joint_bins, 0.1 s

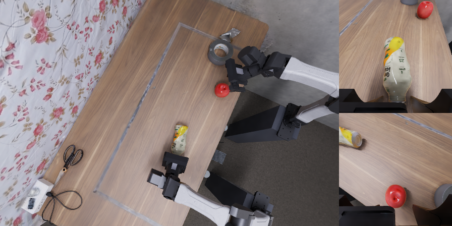R joints -7 96 79 -46 -20 -33, 380 -258 130, 46 29 -84, 51 -86 -1, 74. L joints 3 133 106 -55 49 79, 471 174 33, 12 -75 -65, -98 -18 2, 60. Camera 519 143 987, 8 -16 -98, -91 -43 0

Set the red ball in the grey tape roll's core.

128 128 128 128 128 128 255 128 128 128 128 128 128 210
